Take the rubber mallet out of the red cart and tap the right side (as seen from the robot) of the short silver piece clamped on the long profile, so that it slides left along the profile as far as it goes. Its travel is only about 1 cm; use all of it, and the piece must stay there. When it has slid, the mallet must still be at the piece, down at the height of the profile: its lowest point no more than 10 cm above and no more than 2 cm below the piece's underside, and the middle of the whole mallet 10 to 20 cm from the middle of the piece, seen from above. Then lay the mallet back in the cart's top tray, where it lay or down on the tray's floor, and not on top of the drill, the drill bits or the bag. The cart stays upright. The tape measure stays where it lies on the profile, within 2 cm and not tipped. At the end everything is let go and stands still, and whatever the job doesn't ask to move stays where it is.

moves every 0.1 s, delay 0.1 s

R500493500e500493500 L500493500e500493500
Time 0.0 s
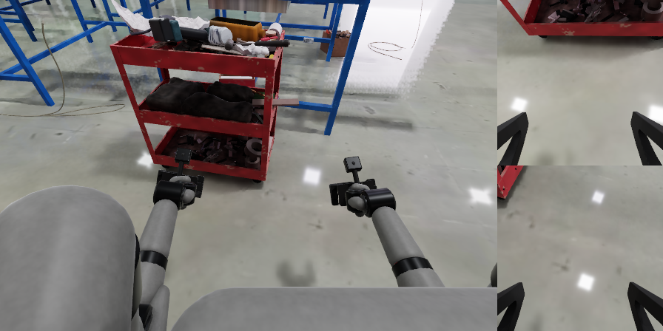C545 R584661380509568572599483503089e576604264 L448655383488565575598520498089e458603265

R500485501e501486500 L501486500e500486500
R500479501e501480500 L501481500e500481500
R500478500e501478500 L501479500e500479500
R500477500e500478500 L501478500e500478500
R499477501e500478500 L500478500e500478500
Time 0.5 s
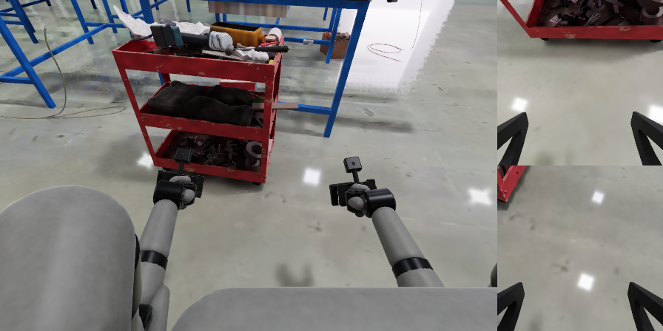C545 R584661380509569572599483503089e576605264 L448655383488565575598520498089e458604265

R499477501e500478500 L500479500e500478500
R500477501e501478500 L500479500e500479500
R500478500e501478500 L500479499e500479500
R499478501e500478500 L501479500e500478500
R499478500e500478500 L501478500e500478500
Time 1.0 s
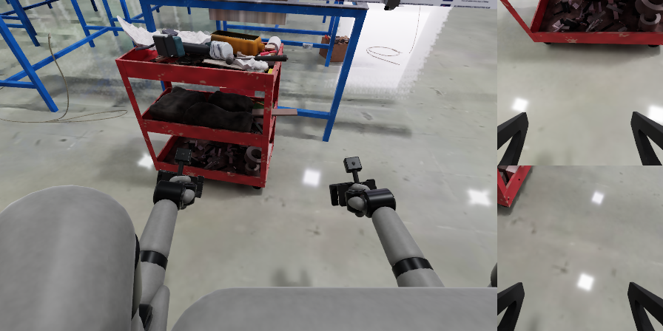C545 R584661380509569572599483503089e576605264 L448655383488565575598520498089e458604265

R499478500e500478500 L500478500e500478500
R500478500e500478500 L500479500e500478500
R499478501e500478500 L501479500e500478500
R500477501e500478500 L500479499e500479500
R500478500e501478500 L500479499e500479500
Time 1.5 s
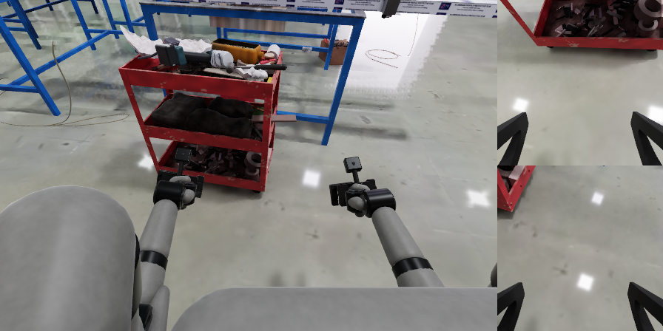C545 R584661380509569572599483503089e576605264 L448655383488565575598520498089e458604265

R500478500e501478500 L500478500e500478500
R500478500e500478500 L500478500e500478500
R499478500e500478500 L500478500e500478500
R500478500e500478500 L501479500e500478500
R500478500e500478500 L501478500e500478500
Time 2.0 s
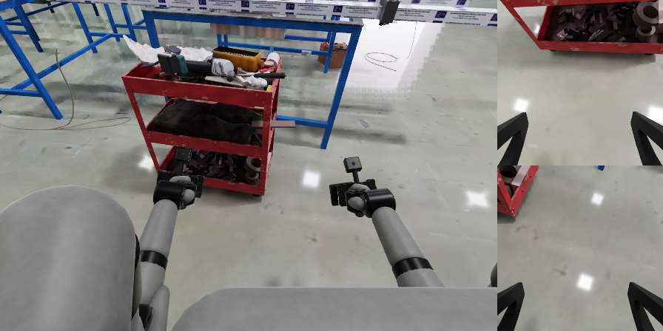C545 R584661380509569572599483503089e576605264 L448655383488565575598520498089e458604265

R500478500e501478500 L500479500e500479500
R500478500e501478500 L500479500e500479500
R499478501e500478500 L500479500e500479500
R499477501e500478500 L500479500e500478500
R499478500e500478500 L500478500e500478500
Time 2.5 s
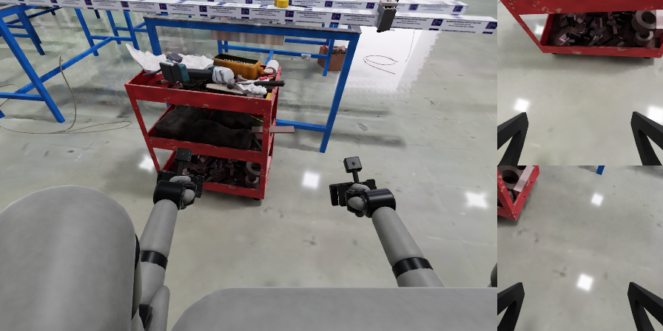C545 R584661380509569572599483503089e576605264 L448655383488565575598520498089e458604265

R500478500e500478500 L500479499e500478500
R500477501e500478500 L501479499e500478500
R500477500e501478500 L500478500e500478500
R500478500e501478500 L500478500e500478500
R500477501e500478500 L500478500e500479500
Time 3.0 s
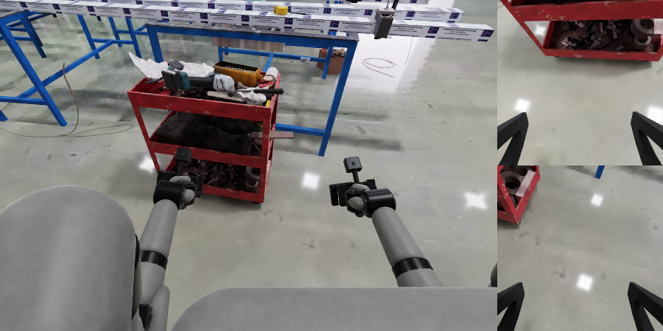C545 R584661380509569572599483503089e576605264 L448655383488565575598520498089e458604265

R499477501e500478500 L500478500e500479500
R499478500e500478500 L501478500e500478500
R500479501e501480500 L500481500e500480500
R500486501e500487500 L500487500e500487500
R499494500e500494500 L500494500e500494500
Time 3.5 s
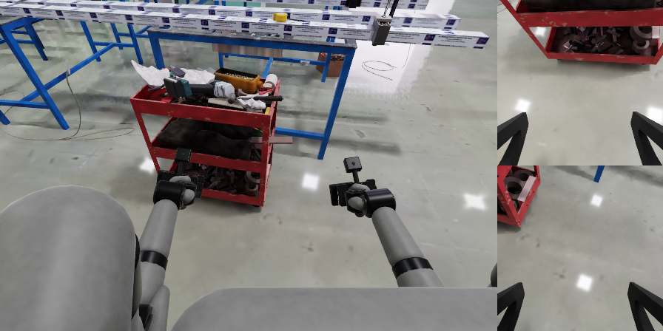C545 R584661380509569572599483503089e576605264 L448655383488565575598520498089e458604265

R500498500e500498500 L500497500e500498500
R500498500e501498500 Le500499500
Re501499500 Le500499500
R499498501
R499498501
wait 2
R488493497500496500500 L493498492500497499500
R476487494499491501500 L485497483501494499500
R459480491499485502500 L474495471501490498500
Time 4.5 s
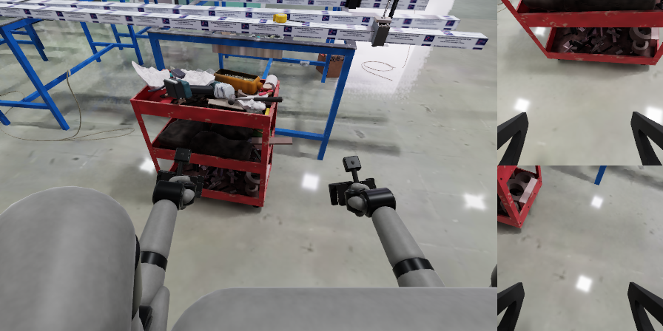C545 R582659380507568573598483506089e577605263 L447654382487564575598519500089e458605263

R452478487498483502500 L467498462500488498500
R447476485497481502500 L463496458501487498500
R447474485498481503500 L464496457501487497500e516511466
R449473485498481502500 L464496456501487497500e520510469
R448472486498480502500 L468496457501487496500
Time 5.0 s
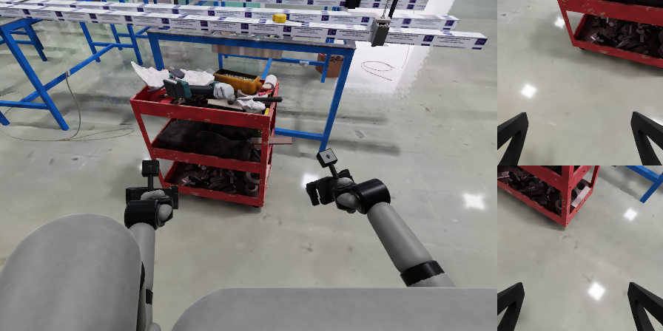C545 R556647373481570569592488537089e583603260 L428650364473563573596516522089e460610248

R447470488498480502500 L470496458501487496500
R449469488499481502500 L467494458502486496500
R448470487499481502500 L468494459502486496500
R447471487498480502500 L467495458502486496500e522502488
R447470487498480502500 L467494458502486497500e522502491
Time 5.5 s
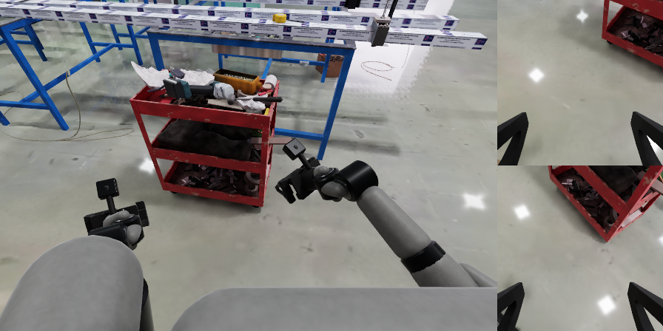C545 R528634366456571555574494567089e588598266 L410647343460563566589510545089e468612238

R448467489499481502500 L468494459501487496500
R447468488499481503500 L468494459501487496500
R444468488499480503500 L467492461503487496500
R447471488499481503500 L470494463503488496500
R449471489499482503500 L472494464502488497500
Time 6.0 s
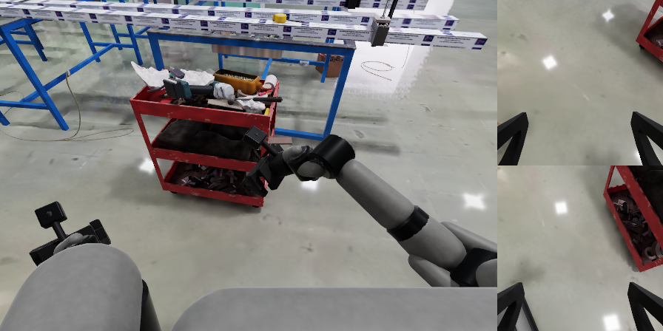C545 R501620359437570535547498588089e586590279 L392643321447564556576505565089e474613235

R459476491499486502500 L479495473502491497500
R466479494500489502500 L484495481502493498500
R482488497500494501500 L493497492502497498500
R493496498 L499498499
R498500499 L502500502
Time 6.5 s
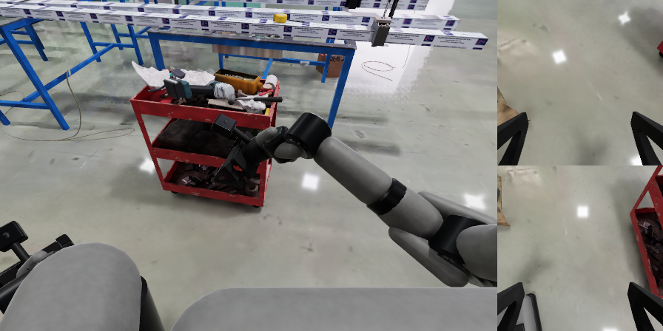C545 R485611356431569522530500595089e580584288 L383642310442564550567502574089e476613235

R498501498
R499501499
hold
hold
hold
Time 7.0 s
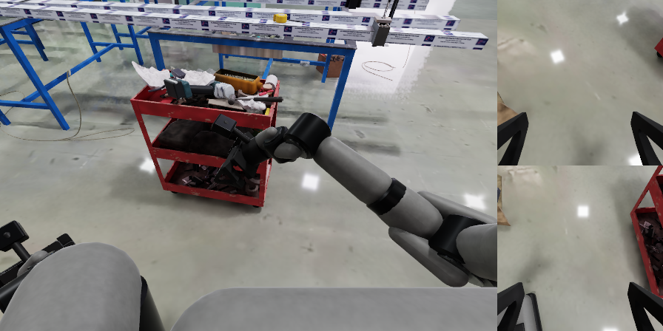C545 R485612356431569522530500595089e580584288 L383642310443564551567501574089e476613236

B504497501
B508495502
B512492503
B515490502
B517489502
B517489503
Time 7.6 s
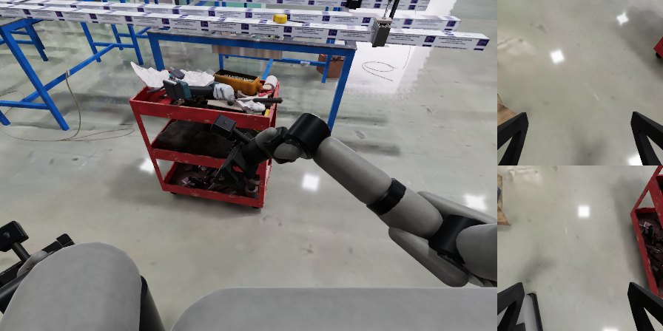C545 R485612356430569521529501596089e580584288 L383642310443564551567501574089e476613236

B517489503
B517489503
B517489502
B517489502
B517489502
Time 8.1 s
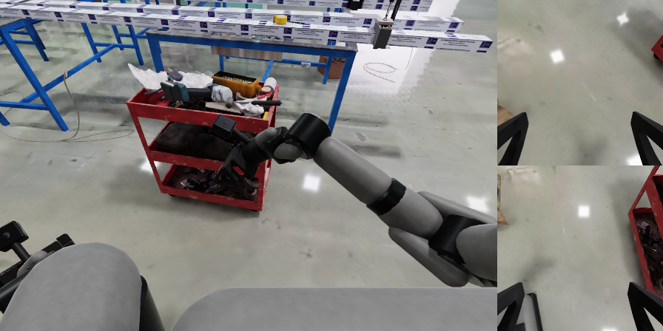C545 R485612356430569521529501596089e580584288 L383642310443564551567501574089e476613236

B517489503
B516489503
B516489503
B516489503
B517489502
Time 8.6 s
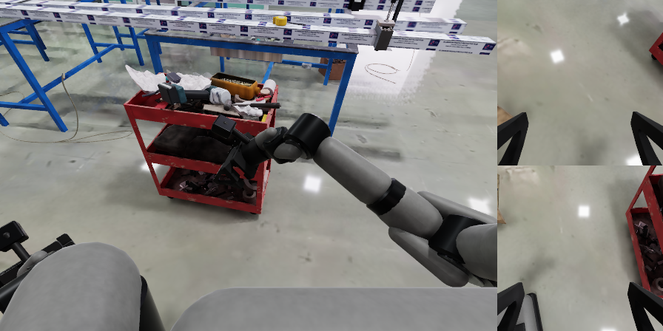C545 R485612356430569521529501596089e580584288 L383642310443564551567501574089e476613236

B517489502
B517489502
B517489503
B517489503
B517489503
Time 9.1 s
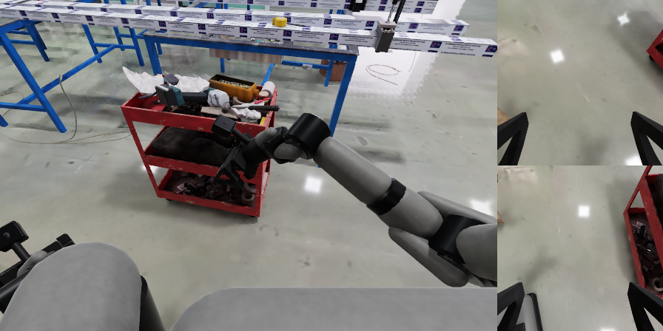C545 R485612356430569521529501596089e580584288 L383642310443564551567501574089e476613236

B517489503
B516489502
B516490502
B516490502
B517490503
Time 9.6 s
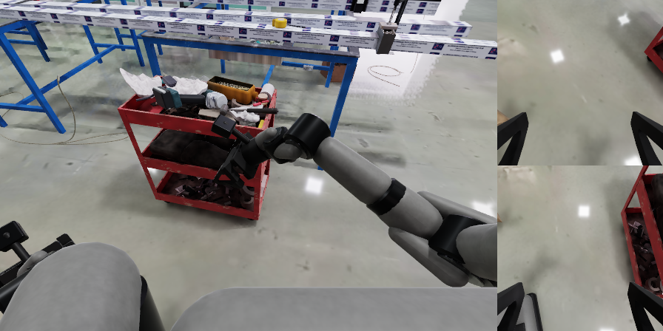C545 R485612356430569521529501596089e580584288 L383642310443564551567501574089e476613236

B517489503
B517489503
B517489503
B517489502
B516489502
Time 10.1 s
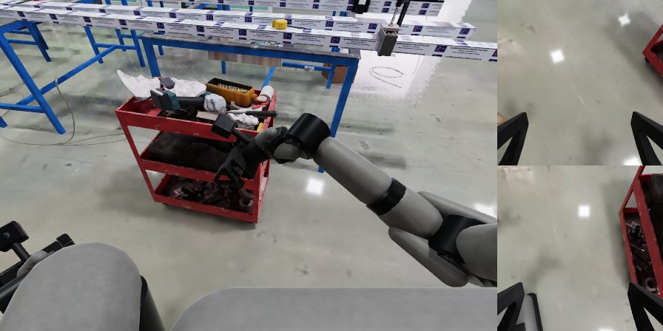C545 R485612356430569521529501596089e580584288 L383642310443564551567501574089e476613236

B516489503
B516489503
B517489503
B517489502
B517489502
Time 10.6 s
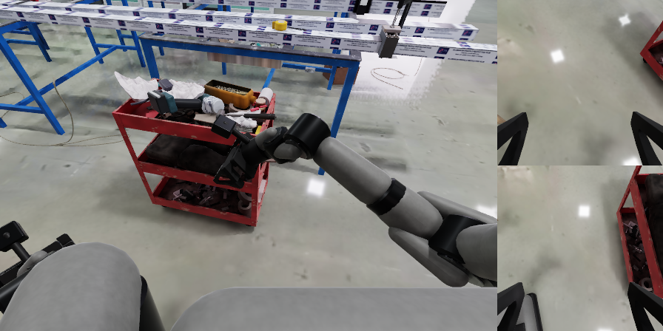C545 R485612356430569521529501596089e580584288 L383642310443564551567501574089e476613236

B517489502
B517489503
B517489503
B516489503
B516489503
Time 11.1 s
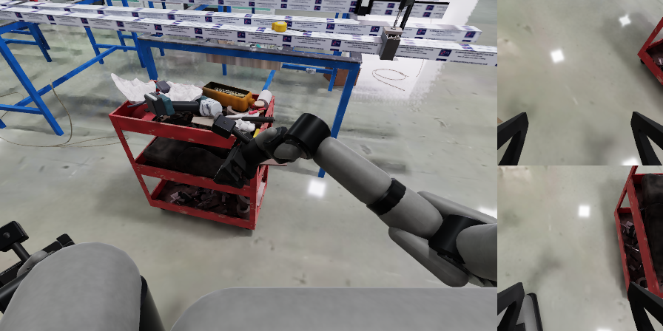C545 R485612356430569521529501596089e580584288 L383642310443564551567501574089e476613236

B516489502
B517489502
B517489502
B517489503
B517489503
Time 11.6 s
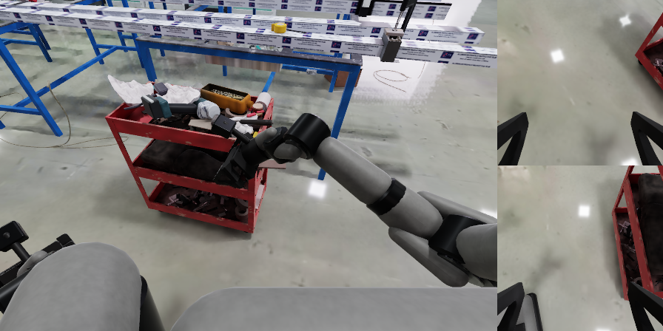C545 R485612356430569521529501596089e580584288 L383642310443564551567501574089e476613236

B517489503
B517489502
B517489502
B516489503
B516489503
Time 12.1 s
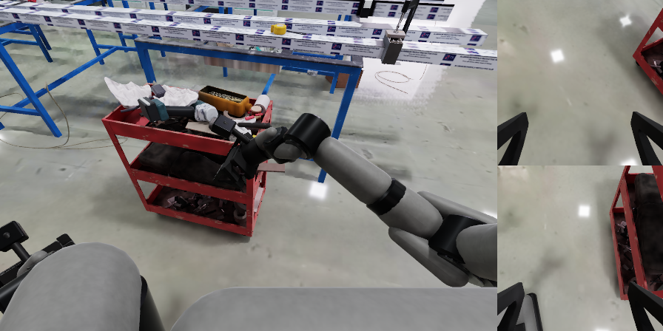C545 R485612356430569521529501596089e580584288 L383642310443564551567501574089e476613236

B516489503
B517489503
B517489502
B517489502
B517489502
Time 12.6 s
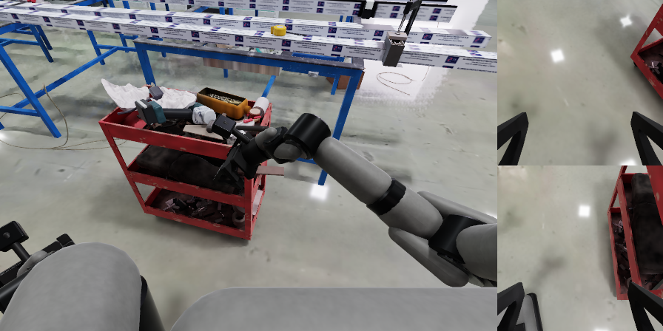C545 R485612356430569521529501596089e580584288 L383642310443564551567501574089e476613236

B516489503
B516489503
B516489503
B517489502
B517489502
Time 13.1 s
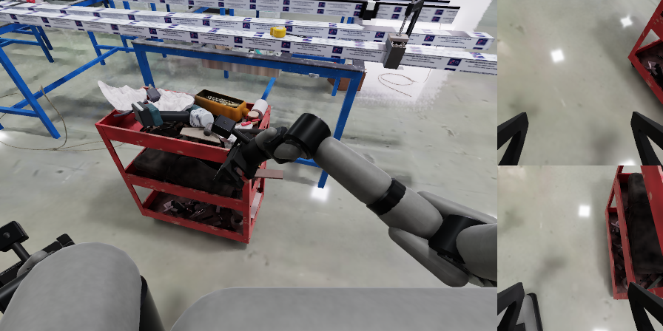C545 R485612356430569521529501596089e580584288 L383642310443564551567501574089e476613236

B517489503
B517489503
B517489503
B516489503
B516489502
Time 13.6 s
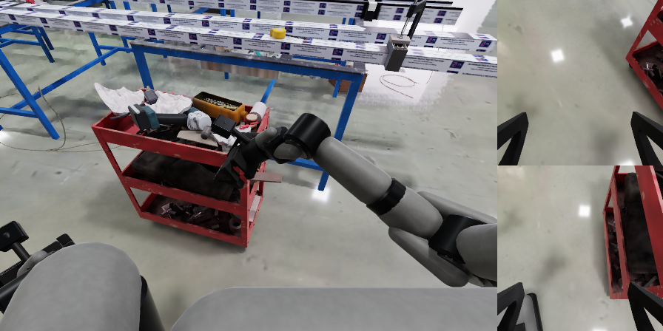C545 R485612356430569521529501596089e580584288 L383642310443564551567501574089e476613236

B516489502
B517489502
B517489503
B517489503
B517489503
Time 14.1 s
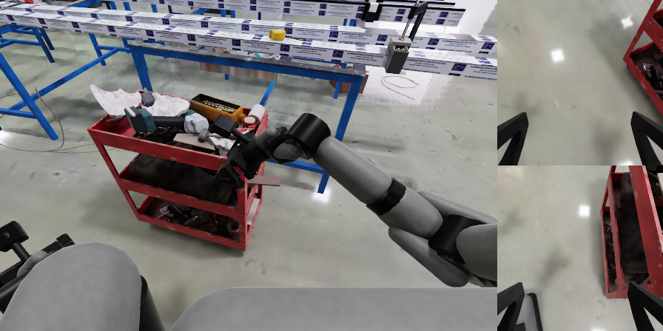C545 R485612356430569521529501596089e580584288 L383642310443564551567501574089e476613236

B516489502
B516489502
B516489502
B517489503
B517489503
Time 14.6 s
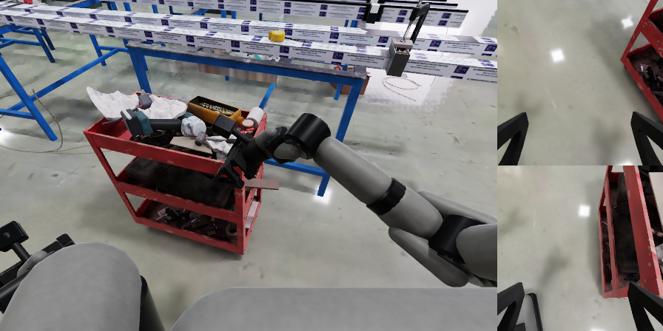C545 R485612356430569521529501596089e580584288 L383642310443564551567501574089e476613236

B517489503
B517489503
B516489502
B516489502
B516489503
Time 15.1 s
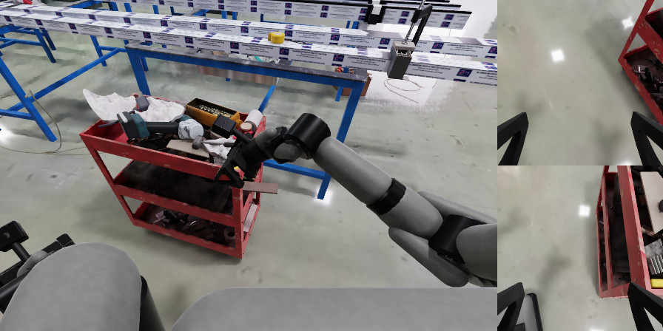C545 R485612356430569521529501596089e580584288 L383642310443564551567501574089e476613236

B517489503
B517489503
B517489502
B517489502
B516489502
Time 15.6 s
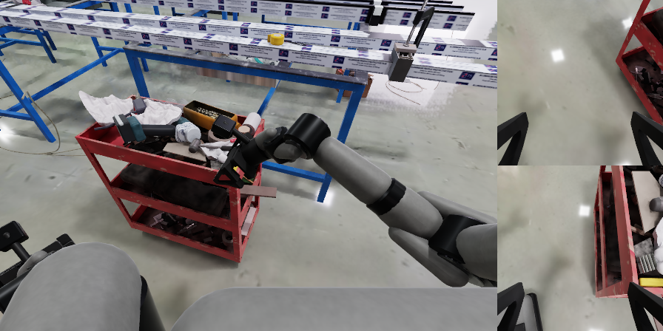C545 R485612356430569521529501596089e580584288 L383642310443564551567501574089e476613236

B516489503
B516489503
B517489503
B517489503
B517489503
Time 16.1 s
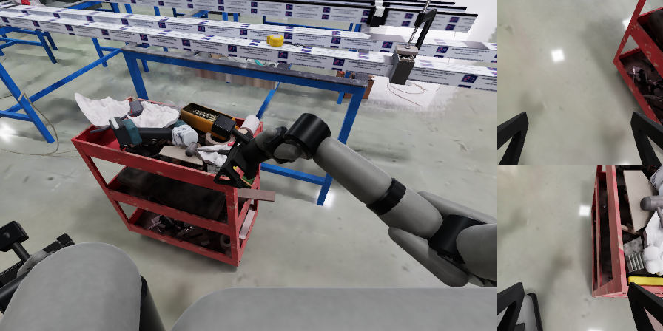C545 R485612356430569521529501596089e580584288 L383642310443564551567501574089e476613236

B517489502
B516489502
B516489502
B516489503
B517489503
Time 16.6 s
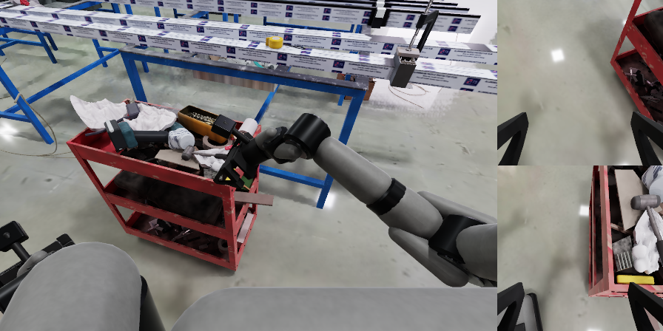C545 R485612356430569521529501596089e580584288 L383642310443564551567501574089e476613236

B517489503
B517489502
B517489502
B516489503
B516489503
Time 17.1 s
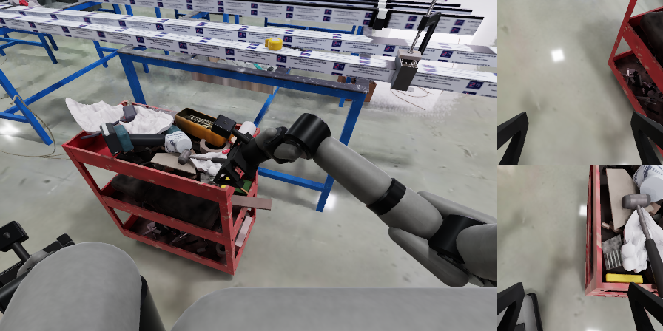C545 R485612356430569521529501596089e580584288 L383642310443564551567501574089e476613236

B516489503
B516489503
B517489502
B517489502
B517489502
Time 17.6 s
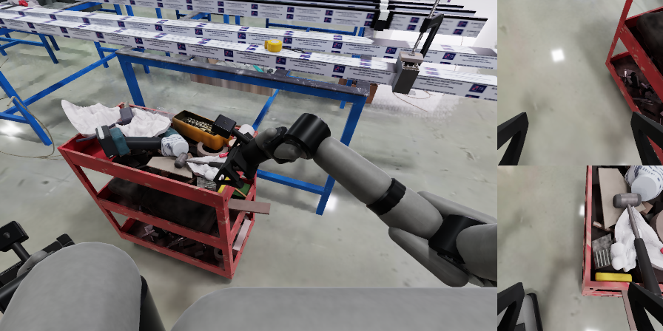C545 R485612356430569521529501596089e580584288 L383642310443564551567501574089e476613236

B517489503
B516489503
B516489503
B516489503
B516489502
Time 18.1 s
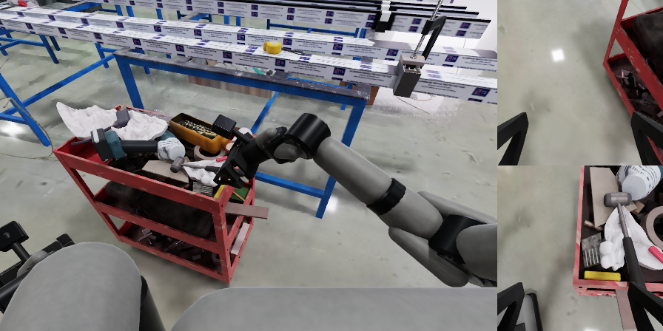C545 R485612356430569521529501596089e580584288 L383642310443564551567501574089e476613236

B517489502
B517489502
B517489503
B517489503
B516489503
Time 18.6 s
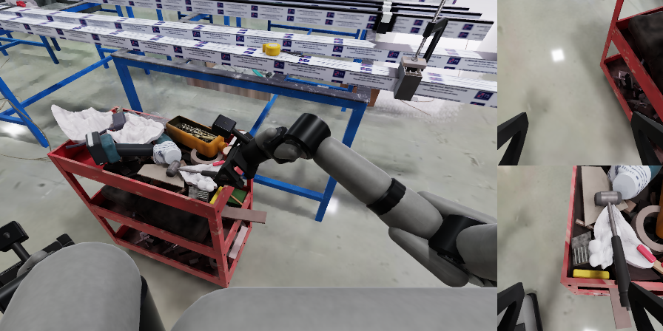C545 R485612356430569521529501596089e580584288 L383642310443564551567501574089e476613236

B516489503
B516489502
B516489502
B517489503
B517489503
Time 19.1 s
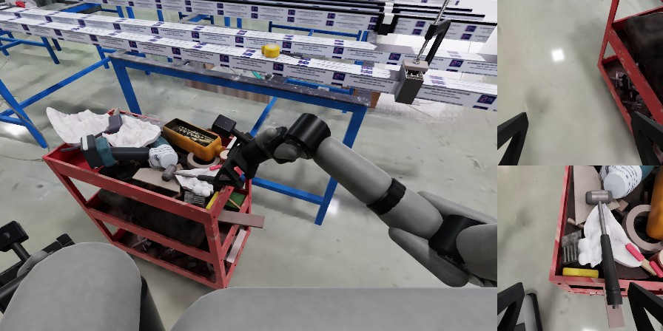C545 R485612356430569521529501596089e580584288 L383642310443564551567501574089e476613236

B517489502
B516488502
B516488503
B516489503
B516489503
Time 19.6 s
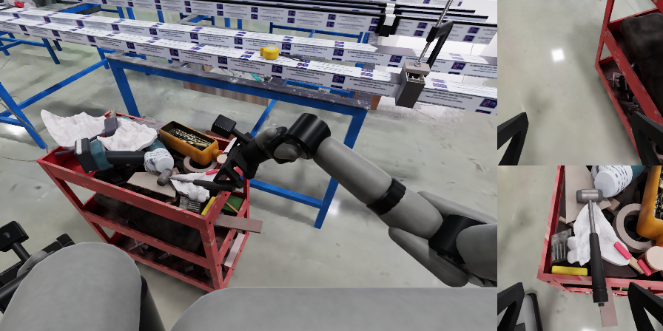C545 R485612356430569521529501596089e580584288 L383642310443564551567501574089e476613236

B517489502
B517489502
B517489503
B512491502
B508494501
